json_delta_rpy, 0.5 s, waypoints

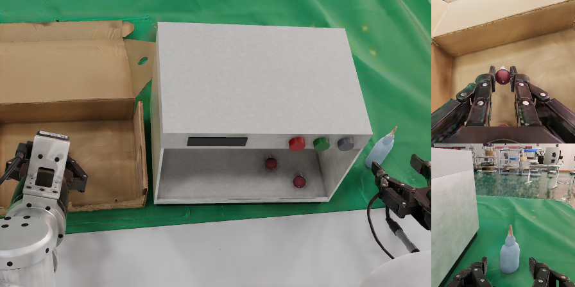R 476 -270 65, 88 18 -45, 20 -98 0, 68. L 515 288 40, 80 1 -60, -12 -98 -17, 19. Camera -3 193 886, 53 -17 -83, -8 -99 14

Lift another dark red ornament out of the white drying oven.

{"right": {"position": {"x": 2.6, "y": -4.2, "z": -1.7}, "rotation": {"roll": -0.2, "pitch": 0.1, "yaw": -0.7}}, "left": {"position": {"x": 1.7, "y": -1.1, "z": -1.9}, "rotation": {"roll": 0.0, "pitch": 0.0, "yaw": 0.3}, "grip": 0.37}}
